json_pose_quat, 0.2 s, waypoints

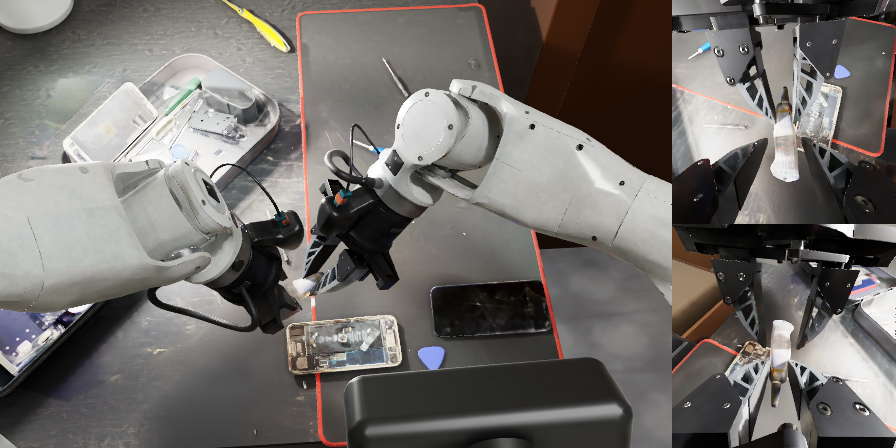R 388 68 79, -26 59 -76, 91 40 0, 19. L 372 109 80, 13 -40 -91, -94 -33 1, 41. Camera -38 73 910, 52 -3 -86, -6 -100 0
{"right": {"position": [0.388, 0.068, 0.079], "rotation": [0.288, -0.513, -0.787, -0.188], "gripper": 0.019}, "left": {"position": [0.372, 0.109, 0.080], "rotation": [0.128, 0.796, -0.565, 0.173], "gripper": 0.041}}

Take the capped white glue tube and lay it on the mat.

{"right": {"rotation": [0.288, -0.513, -0.786, -0.188], "gripper": 0.009}, "left": {"position": [0.371, 0.112, 0.088], "rotation": [0.128, 0.797, -0.565, 0.173], "gripper": 0.042}}
